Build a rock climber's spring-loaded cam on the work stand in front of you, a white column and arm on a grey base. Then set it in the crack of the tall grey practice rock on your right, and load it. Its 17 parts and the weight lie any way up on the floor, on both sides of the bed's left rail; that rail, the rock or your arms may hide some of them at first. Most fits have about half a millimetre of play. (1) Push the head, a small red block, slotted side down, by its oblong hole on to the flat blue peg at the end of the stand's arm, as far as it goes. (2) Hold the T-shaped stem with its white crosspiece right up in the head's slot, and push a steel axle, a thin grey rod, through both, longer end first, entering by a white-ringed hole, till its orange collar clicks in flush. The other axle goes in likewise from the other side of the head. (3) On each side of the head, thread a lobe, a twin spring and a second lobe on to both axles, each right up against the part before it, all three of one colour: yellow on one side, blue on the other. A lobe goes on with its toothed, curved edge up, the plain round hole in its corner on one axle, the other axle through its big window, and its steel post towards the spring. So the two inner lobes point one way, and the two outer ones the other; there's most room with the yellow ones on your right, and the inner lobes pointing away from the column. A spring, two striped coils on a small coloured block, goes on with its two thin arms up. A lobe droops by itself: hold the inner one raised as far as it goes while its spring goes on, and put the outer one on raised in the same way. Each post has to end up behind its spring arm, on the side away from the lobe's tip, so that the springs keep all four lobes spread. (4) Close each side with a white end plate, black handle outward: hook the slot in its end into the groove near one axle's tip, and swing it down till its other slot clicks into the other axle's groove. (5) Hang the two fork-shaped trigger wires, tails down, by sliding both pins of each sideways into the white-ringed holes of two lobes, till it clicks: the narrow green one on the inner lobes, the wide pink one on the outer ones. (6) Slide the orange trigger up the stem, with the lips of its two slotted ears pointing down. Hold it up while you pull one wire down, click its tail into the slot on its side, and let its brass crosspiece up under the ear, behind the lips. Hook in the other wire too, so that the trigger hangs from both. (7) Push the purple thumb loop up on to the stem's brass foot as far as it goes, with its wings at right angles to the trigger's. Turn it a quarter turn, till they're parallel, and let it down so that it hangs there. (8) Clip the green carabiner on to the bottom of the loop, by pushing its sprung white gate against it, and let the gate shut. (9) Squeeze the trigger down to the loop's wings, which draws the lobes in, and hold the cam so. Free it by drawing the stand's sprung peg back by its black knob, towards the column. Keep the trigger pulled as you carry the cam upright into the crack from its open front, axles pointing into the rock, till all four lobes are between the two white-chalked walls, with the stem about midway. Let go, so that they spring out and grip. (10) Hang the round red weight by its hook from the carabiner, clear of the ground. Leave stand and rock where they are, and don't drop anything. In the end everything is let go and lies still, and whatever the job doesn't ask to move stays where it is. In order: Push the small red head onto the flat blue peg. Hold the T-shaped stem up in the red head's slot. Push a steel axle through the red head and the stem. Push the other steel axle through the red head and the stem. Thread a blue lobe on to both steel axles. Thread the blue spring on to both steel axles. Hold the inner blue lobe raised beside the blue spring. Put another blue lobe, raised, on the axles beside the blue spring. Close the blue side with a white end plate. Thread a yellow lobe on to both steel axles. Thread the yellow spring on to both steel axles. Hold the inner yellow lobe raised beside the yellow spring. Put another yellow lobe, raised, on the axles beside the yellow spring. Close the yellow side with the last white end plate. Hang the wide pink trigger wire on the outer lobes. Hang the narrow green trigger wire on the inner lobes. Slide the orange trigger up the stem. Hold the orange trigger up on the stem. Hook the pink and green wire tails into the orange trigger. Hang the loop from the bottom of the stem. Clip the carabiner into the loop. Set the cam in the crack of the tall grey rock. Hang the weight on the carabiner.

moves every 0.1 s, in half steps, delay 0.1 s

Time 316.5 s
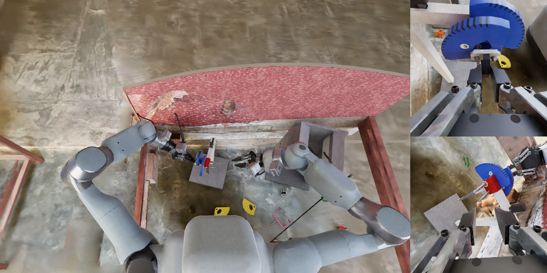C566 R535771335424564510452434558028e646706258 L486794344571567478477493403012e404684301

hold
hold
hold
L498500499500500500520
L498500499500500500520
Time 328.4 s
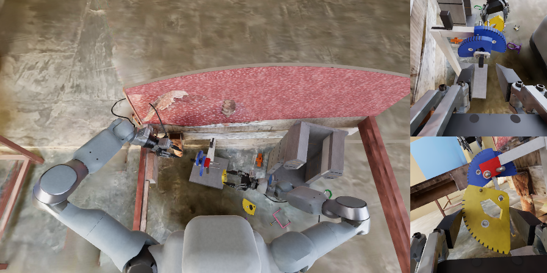C566 R527801326403496523521532592066e638732269 L472773345577563490485503401030e389677283

R476450539504520534490
R485470524502512522490
R493492505501502507490
R502500505
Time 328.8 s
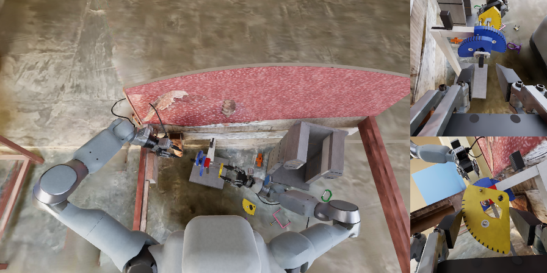C566 R522792332409476533523536591066e635742267 L472773345577563490485503401030e389677283

R500498504
R499496502
R499496502
R499496502
R499496502
R499496502
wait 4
R494500503
R488500505501500498490
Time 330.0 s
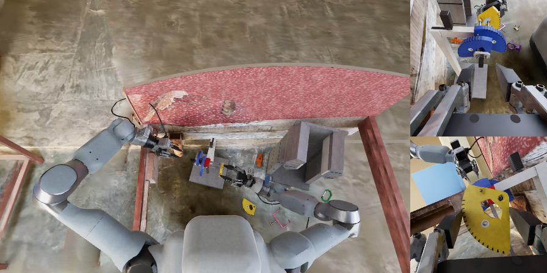C566 R523792332409476533523535591066e635743267 L472773345577563490485503401030e389677283

R488500505
R489500503e499520477
R486502501e497528471
R493500505
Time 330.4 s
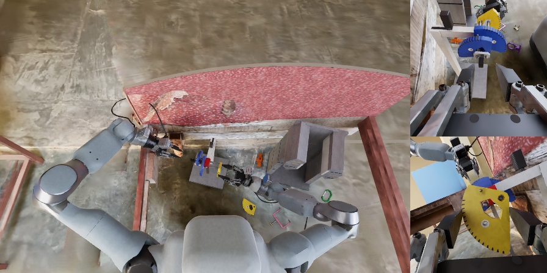C566 R520792333408477532523534591066e635744266 L472773345577563490485503401030e389677283

R491500504
R489500503
R486500504e494522481
R486500504503500499490e495528477
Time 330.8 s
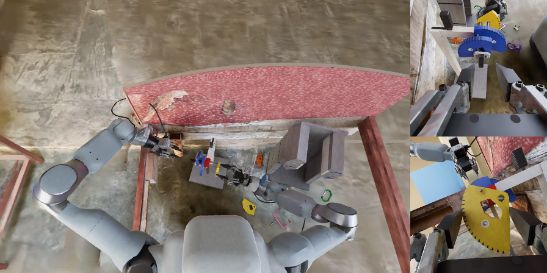C566 R518792333408477533523535591066e634747265 L472773345577563490485503401030e389677283

R487500507
R485502506503502499490
R489502503
R489500503504500500490e492522485
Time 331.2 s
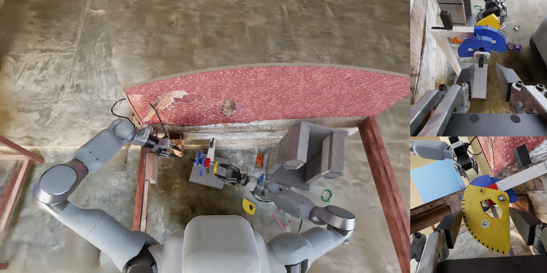C566 R516793334408477533524533591066e633751262 L472773345577563490485503401030e389677283

R488502505505500498490e490528481
R490500506
R490500506503500499490
R486502504505500498490
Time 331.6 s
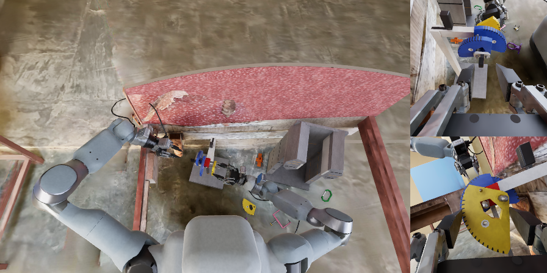C566 R513793335408476532524530592066e631755260 L472773345577563490485503401030e389677283

R488502505e487524486
R488500505503500499490e488528480
R488500505504500500490
R490500506
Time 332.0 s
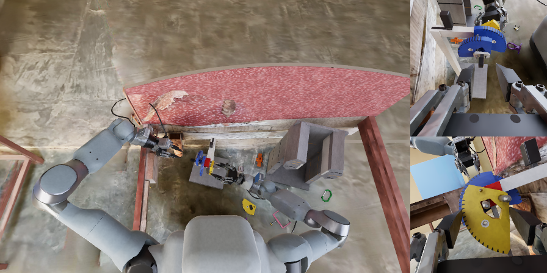C566 R511793335408476531524528593066e629758258 L472773345577563490485503401030e389677283

R488500505
R486500504e487520486
R488500505e487524482
R500500500
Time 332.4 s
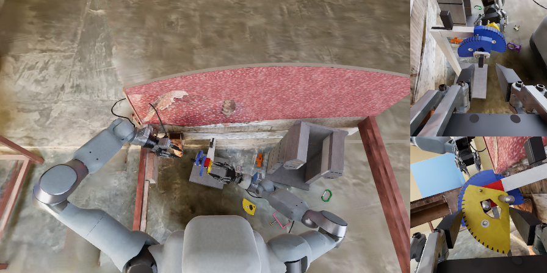C566 R509793336408476530524526594066e628761258 L472773345577563490485503401030e389677283

hold
hold
hold
hold
R499500502500500500526
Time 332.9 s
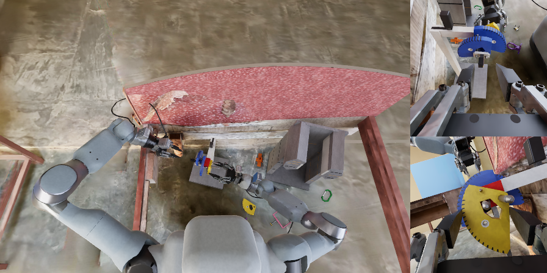C566 R509793336408476531524526593066e627762256 L472773345577563490485503401030e389677283

R499500502500500500526
R500500500500500500523
R500502500501500498508
hold
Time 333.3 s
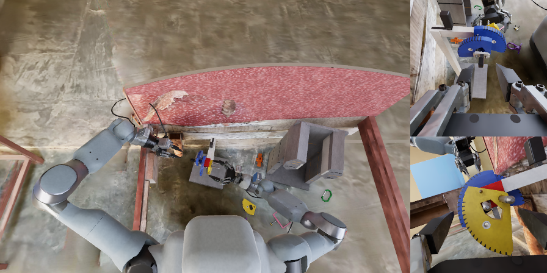C566 R508793336408476531524526593090e627762256 L472773345577563490485503401030e389677283

hold
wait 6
R515504494
R528508490
R538510489
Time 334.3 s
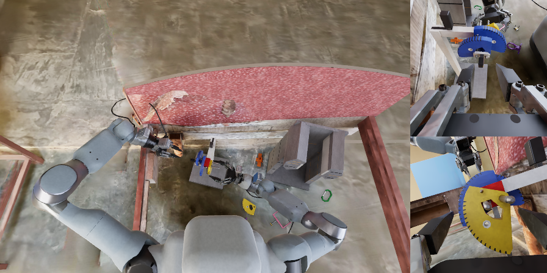C566 R510793335408476530524525594091e627762255 L472773345577563490485503401030e389677283

R538510489497500501500e506504469
R539512487e505506462
R540514485
R546524475495504493500
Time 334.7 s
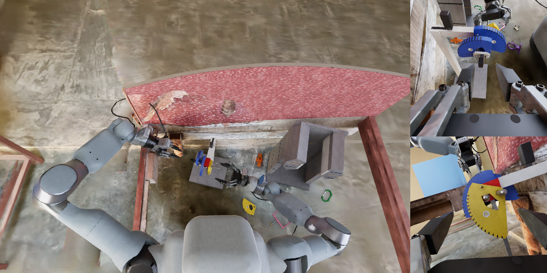C566 R517795332408476530523526594091e630761250 L472773345577563490485503401030e389677283

R550534466493506487500
R532524470496504491500e516484458
R527526467493504492500e513486455
R536528463492508489500
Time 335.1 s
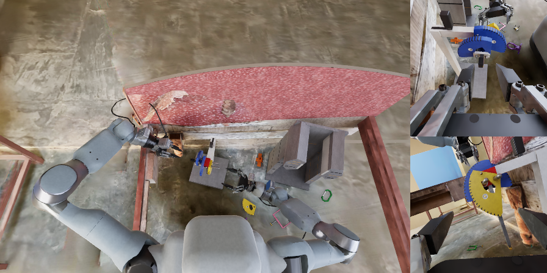C566 R526801327407484534528528592091e634755244 L472773345577563490485503401030e389677283

R546540452491508484500
R541538450491506484500
R539538449491506484500e522458460
R540538447490506485500e518460458
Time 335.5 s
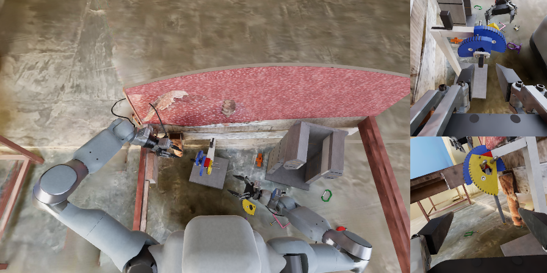C566 R534808319408496539537529588091e639747237 L472773345577563490485503401030e389677283

R527522467493504492500
R528524470494504490500
R535530465493506487500
R545540451491508484500
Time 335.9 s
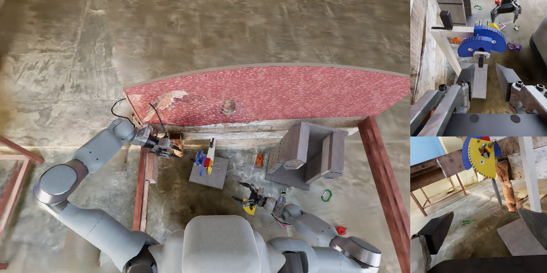C566 R541814312410506543543530585091e642741232 L472773345577563490485503401030e389677283

R525526463494504490500e508476477
R523526462493504492500e506478476
R533530464493506487500
R545540451489506483500
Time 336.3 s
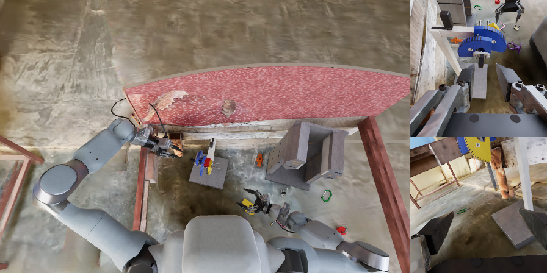C566 R547819306412514546548529583091e644735229 L472773345577563490485503401030e389677283

R527522467493504492500
R523524462493504492500e504480489
R534534459492506486500e505474487
R543540450489508483500
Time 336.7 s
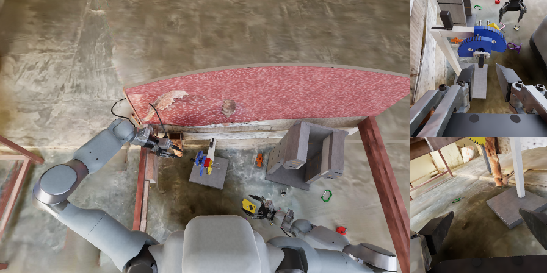C566 R555826298417526549555528579091e646728228 L472773345577563490485503401030e389677283

R527524467494504490500
R525524466493504492500
R535534460492506486500
R543542446491506484500
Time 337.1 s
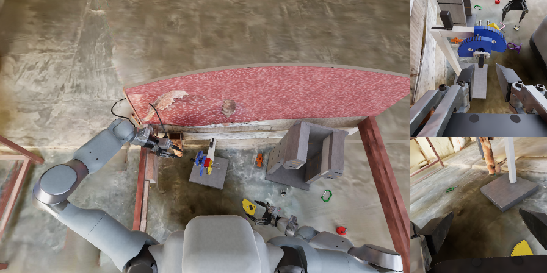C566 R561830293421535551560527575091e647723228 L472773345577563490485503401030e389677283

R525524463493504492500
R525526463491504491500
R537534461492506486500e501486494
R543542446491506484500e502486492
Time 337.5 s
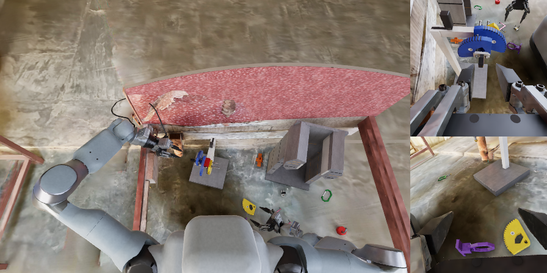C566 R568837286427544552565525572091e648719229 L472773345577563490485503401030e389677283

R528526465494506490500
R529526468494506490500
R539532462492506486500
R545540447488506484500
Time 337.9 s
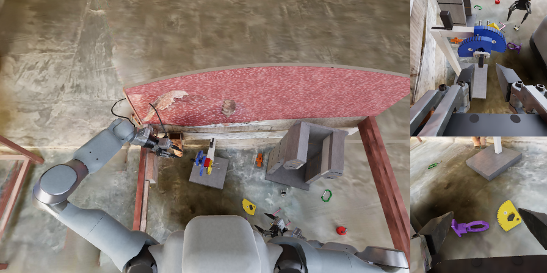C566 R575843279433553553570521568091e648717229 L472773345577563490485503401030e389677283

R527526462492504489500
R526526464494504490500
R536534458492506486500
R545542447489508483500
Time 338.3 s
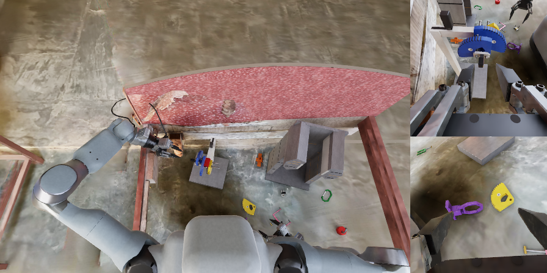C566 R582849271442562552575517564091e648716229 L472773345577563490485503401030e389677283

R527526462494504490500e498502483
R526526464493504492500e497504480
R539534462492508486500
R547540451491508484500
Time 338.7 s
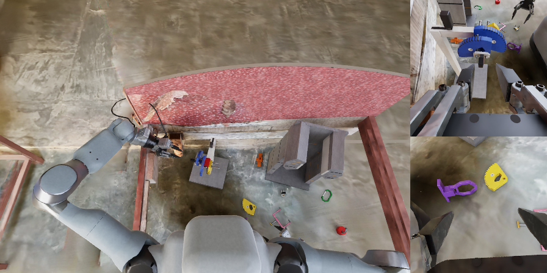C566 R589856263450570551579514560091e648716227 L472773345577563490485503401030e389677283

R525526466494504490500
R527528462492504489500
R538534459492506486500
R541538450492508486500
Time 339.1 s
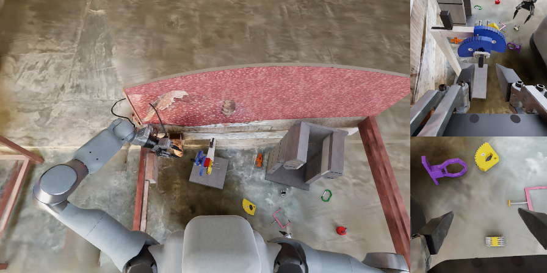C566 R595861258457576549582509557091e647717225 L472773345577563490485503401030e389677283

R527526462494506490500
R522522469493504492500
R523520474495504493500
R522520473495504493500e496506475
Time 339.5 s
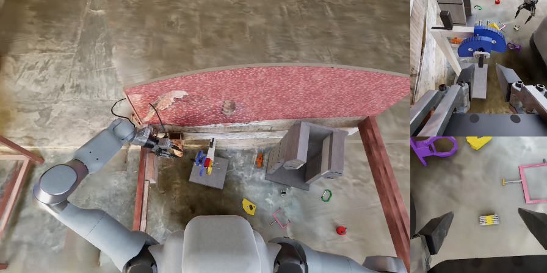C566 R602866251465581547584505553091e647718222 L472773345577563490485503401030e389677283

R518516476495504493500e495504477
R513512484498504495500
R511510488497502496500
R509510487
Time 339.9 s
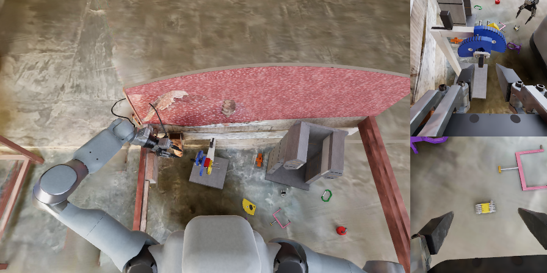C566 R605870247471584546586502551091e646720219 L472773345577563490485503401030e389677283

R510508490497502496500
R511508488
R507508488499502497500
R504506489
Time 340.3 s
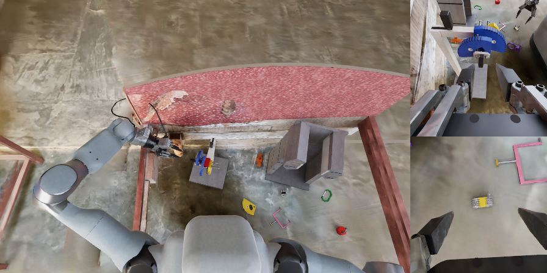C566 R607871245473585545586501550091e646720218 L472773345577563490485503401030e389677283

R501504494
R500502496
R498502495
R498502495
R498502495
R500500496
hold
R492522507498496499471
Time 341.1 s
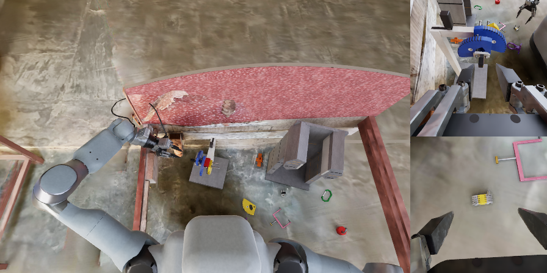C566 R608872244474585545587500550091e645721216 L472773345577563490485503401030e389677283

R486540513498492499471
R486540522500492500478
R496526516500494500494
R496520511
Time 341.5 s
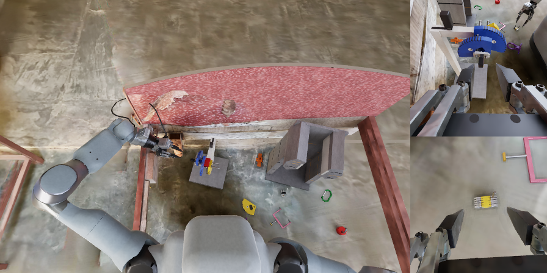C566 R605878247472586543584501554063e643726213 L472773345577563490485503401030e389677283

R494522506
R492520507
R496516507500498500500
R497512505
